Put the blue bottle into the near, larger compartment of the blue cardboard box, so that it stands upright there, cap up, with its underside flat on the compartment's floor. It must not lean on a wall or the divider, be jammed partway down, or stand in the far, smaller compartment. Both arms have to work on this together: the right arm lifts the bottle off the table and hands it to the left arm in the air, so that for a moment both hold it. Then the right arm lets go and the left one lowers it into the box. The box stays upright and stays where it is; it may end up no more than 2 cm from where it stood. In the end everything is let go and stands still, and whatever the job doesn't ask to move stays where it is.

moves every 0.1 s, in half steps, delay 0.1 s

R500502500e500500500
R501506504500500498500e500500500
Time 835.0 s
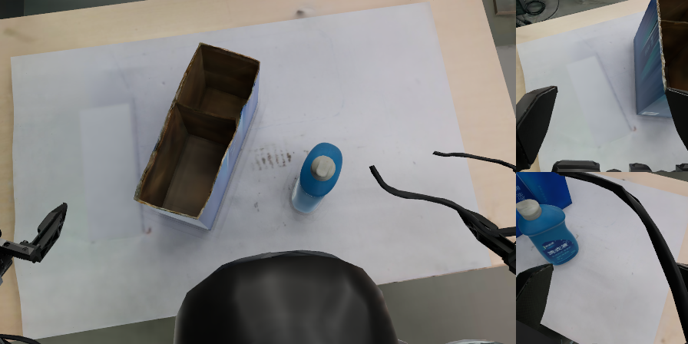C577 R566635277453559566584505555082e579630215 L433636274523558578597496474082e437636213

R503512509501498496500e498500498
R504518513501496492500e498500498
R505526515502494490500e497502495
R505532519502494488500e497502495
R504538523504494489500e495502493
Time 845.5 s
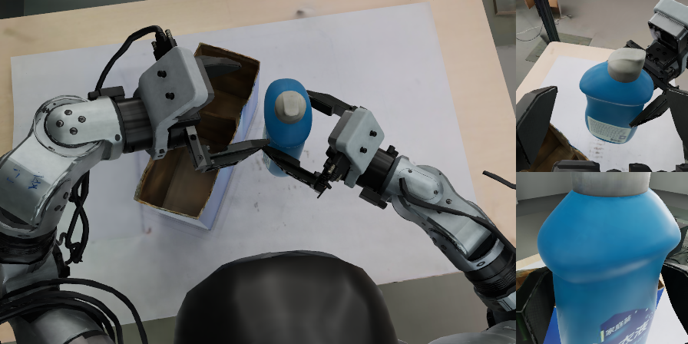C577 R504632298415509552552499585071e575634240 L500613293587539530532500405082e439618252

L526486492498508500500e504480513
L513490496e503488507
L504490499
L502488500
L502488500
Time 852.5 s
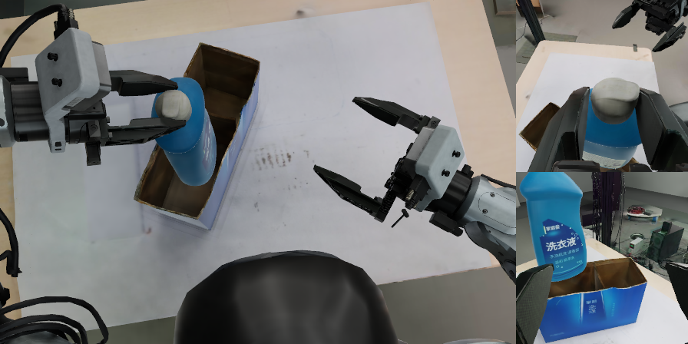C577 R519619289415508552552499585081e585622227 L479605289589541519522498402032e431607243

L480552498
L490564500
L496572499
L500544500e495512483
L498546502e497512483
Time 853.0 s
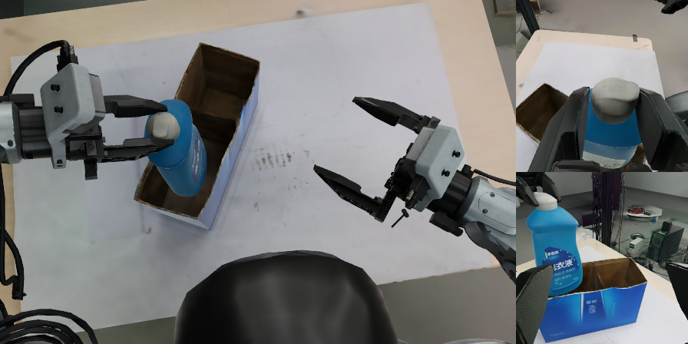C577 R519619289415508552552499585081e585622227 L476619289590540519521498402032e429613237

L500560500
L500578498
L496552501
L496552501
L496564501
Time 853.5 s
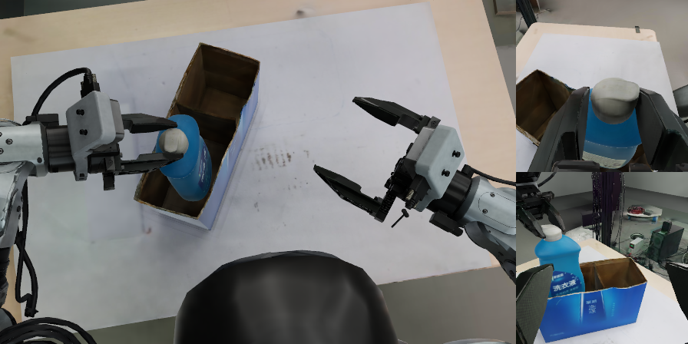C577 R519619289415508552552499585081e585622227 L477630289590540518521499402032e430618235

L496578499
L494556501
L494548501
L496544499
L496544497
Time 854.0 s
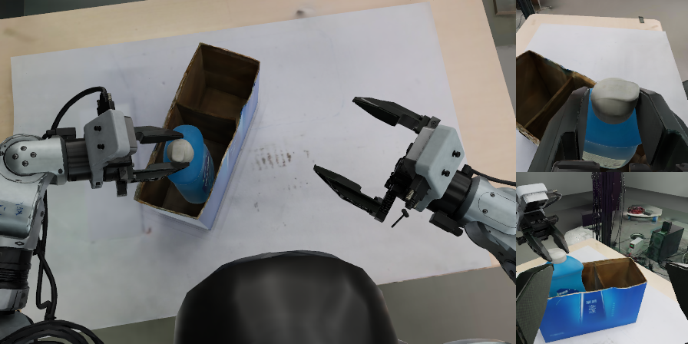C577 R519619289415508552552499585081e585622227 L477643289590539519521499402032e432624234

L494536497
L494530497
L496526497
L497522495
L497520495
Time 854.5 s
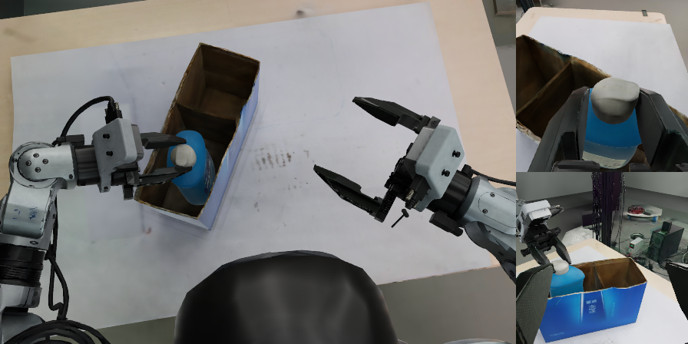C577 R519620289415508552552499585081e585622227 L477649289590540520522500402032e433627234

L497518495
L499518496
L497518495
L497514495
L497510495
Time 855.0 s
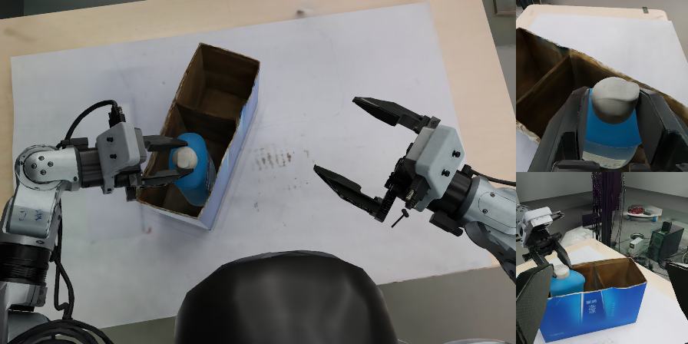C577 R519619289415508552552499585081e585622227 L477652289590540520521500402032e434629234

L497508495
L499508496e496492499
L499508494
L497508495
L497508495
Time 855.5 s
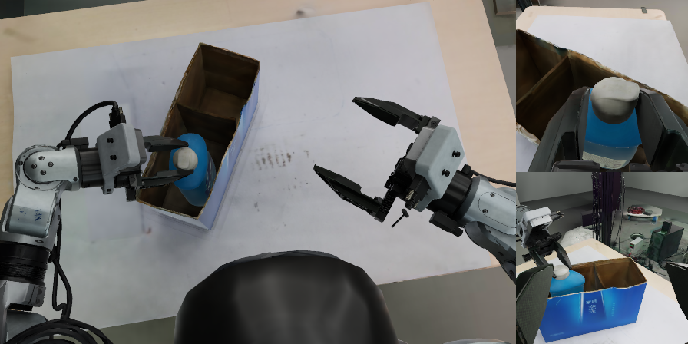C577 R519619289415508552552499585081e585622227 L477652289590539519521501402032e434628234

L497508495
L497508495
L498506498
L498506498
L498506498498500502521
L498506498498500502521
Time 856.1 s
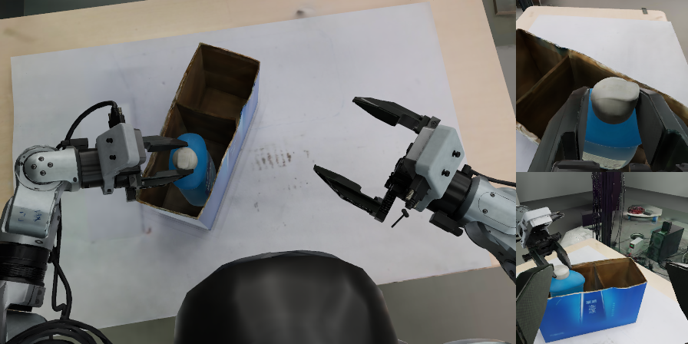C577 R519619289415508552552499585081e585622227 L477652289590539520521500402034e434628234

L498504498498500502516
L500496502
L500496502
L500496502
L500496502
L482466499502500500531
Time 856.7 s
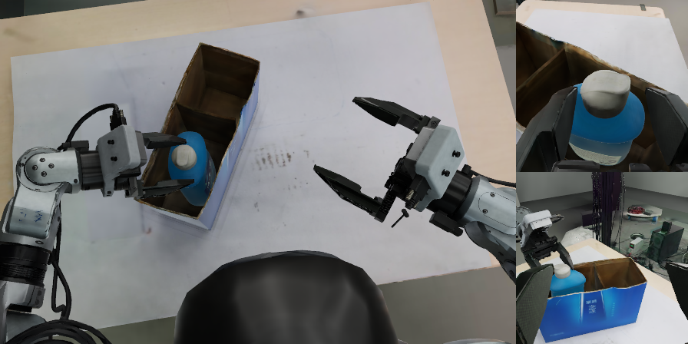C577 R519619289415508552552499585081e585622227 L477654288589541518521498402051e433627234

L463434493502500500531
L447402491502502498517
L443388488503502494500
L465422494503502494500
L486460498
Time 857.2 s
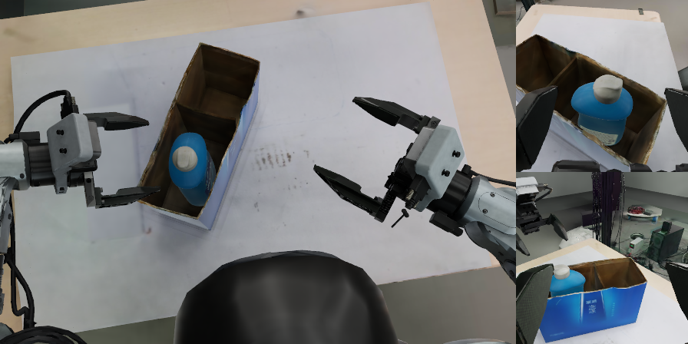C577 R519619289415508552552499585081e585622227 L466639287589542519521499402081e429619232

L500488500
L500492502
L500494502
L500494502
L500496502
hold
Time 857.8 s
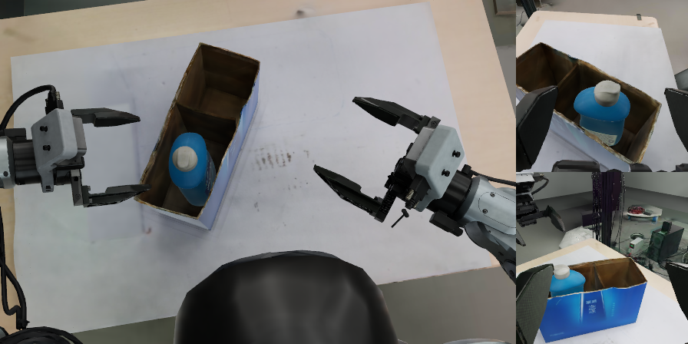C577 R519619289415508552552499585081e585622227 L466636287589541519521499402081e429617232

hold
hold
hold
hold
hold
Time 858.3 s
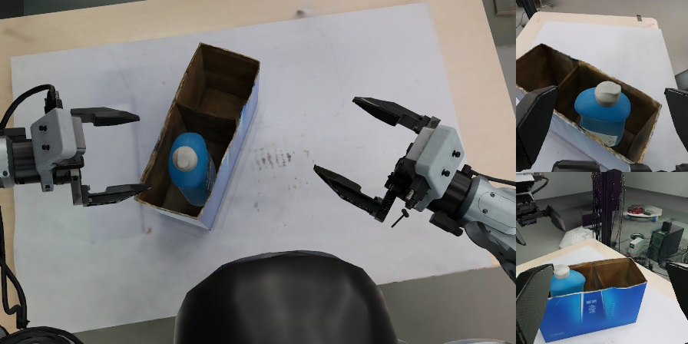C577 R519619289415508552552499585081e585622227 L466636287589541519521499402081e429617232

hold
hold
hold
hold
hold
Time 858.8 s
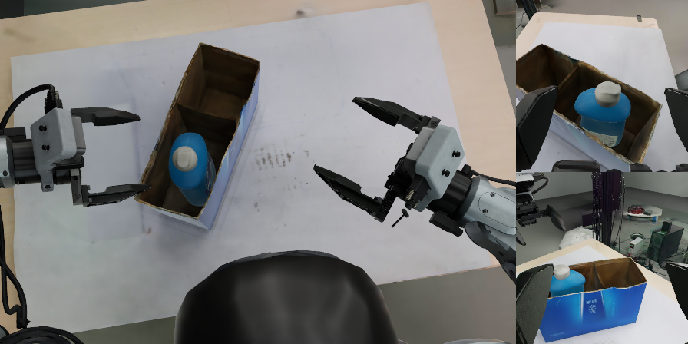C577 R519619289415508552552499585081e585622227 L466636287589540519521499402081e429617232

hold
hold
hold
hold
hold
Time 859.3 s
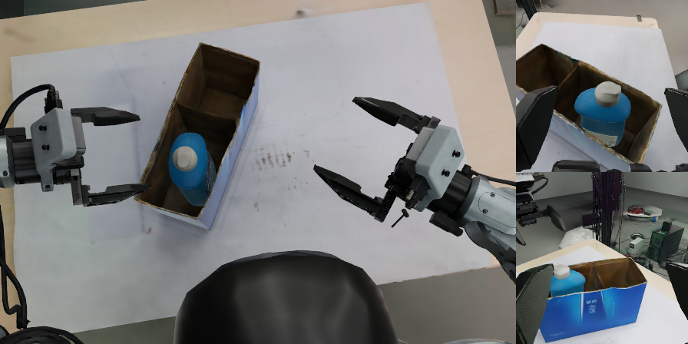C577 R519619289415508552552499585081e585622227 L466636287589540519521499402081e429617232

done
